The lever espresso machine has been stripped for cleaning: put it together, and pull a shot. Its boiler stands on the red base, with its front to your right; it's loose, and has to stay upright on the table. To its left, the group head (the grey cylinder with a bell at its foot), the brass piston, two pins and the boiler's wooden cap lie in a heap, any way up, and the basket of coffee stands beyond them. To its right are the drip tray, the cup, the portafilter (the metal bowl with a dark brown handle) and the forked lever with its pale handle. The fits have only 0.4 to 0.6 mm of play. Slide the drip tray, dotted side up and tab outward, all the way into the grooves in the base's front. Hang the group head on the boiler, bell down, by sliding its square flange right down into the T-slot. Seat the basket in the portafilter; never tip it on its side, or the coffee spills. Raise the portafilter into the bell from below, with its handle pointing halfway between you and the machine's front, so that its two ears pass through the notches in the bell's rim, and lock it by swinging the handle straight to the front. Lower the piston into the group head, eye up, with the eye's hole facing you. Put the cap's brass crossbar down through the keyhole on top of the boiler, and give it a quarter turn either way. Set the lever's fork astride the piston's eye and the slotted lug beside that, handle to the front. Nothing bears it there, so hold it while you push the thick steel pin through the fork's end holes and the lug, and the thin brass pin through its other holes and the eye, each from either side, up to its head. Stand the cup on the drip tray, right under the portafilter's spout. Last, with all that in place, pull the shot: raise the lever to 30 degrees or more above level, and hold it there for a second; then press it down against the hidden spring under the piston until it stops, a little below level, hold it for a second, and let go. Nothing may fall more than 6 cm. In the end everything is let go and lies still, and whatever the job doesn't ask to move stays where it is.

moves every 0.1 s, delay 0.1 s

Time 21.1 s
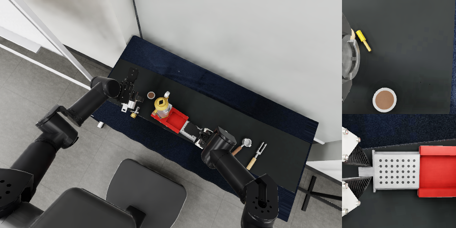C575 R539789292497598521554484583021e557651217 L444779347500597522595507470068e402675279

R497499502
R496499503
R494500505
R492500506
R490500507
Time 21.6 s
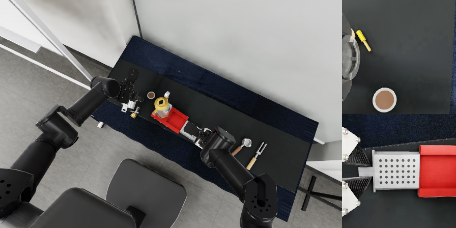C575 R539790292498598520555484582021e557651217 L444779347500597522595507470068e402675279

R487499508
R486498509
R500500500500500500490
hold
hold
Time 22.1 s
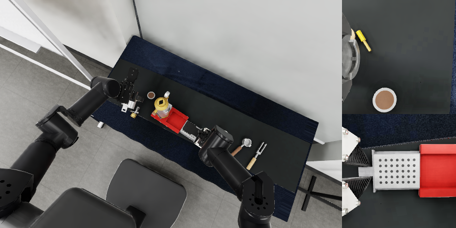C575 R539790292499598519555484582021e555651218 L444779347500597522595507470068e402675279

R498500501
R498500501
R499499501
R500499501
R500498500498500500490
R501497500497500500490
R502496502497501499490
R502496503
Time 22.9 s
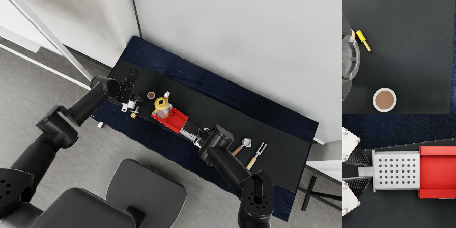C575 R539790291498599517555487583021e555651219 L444779347500597522595507470068e402675279

R501497502
R501498502
R501499502
R501499502
R501499502
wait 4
R501500500499500500490
R502500499
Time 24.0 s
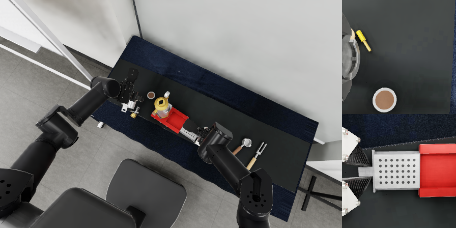C575 R539789292499599515555488582021e554651220 L444779347500597522595507470068e402675279

R501500500
hold
R500500500
R499500500
R499499501
R498499501
R497500502
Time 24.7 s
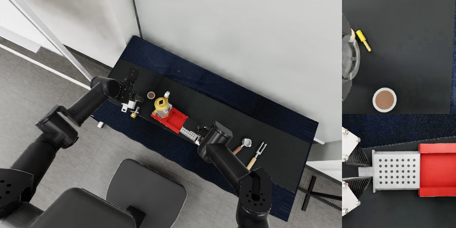C575 R539789292500599515555488582021e554651221 L444779347500597522595507470068e402675279

R496500503
R494500504
R492501506
R489500507
R500500500500500500490
